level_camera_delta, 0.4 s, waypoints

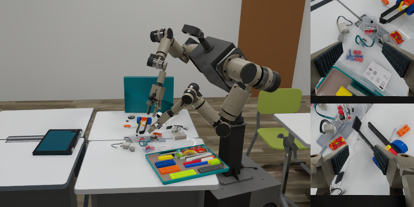R -25 717 1773, -27 93 -24, -67 0 74, 46. L -8 708 1519, -53 73 44, 64 0 77, 67. Camera 833, 0 34 94, 100 0 0

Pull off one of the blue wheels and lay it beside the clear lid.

R507518527499554503510 L500500500500500500499
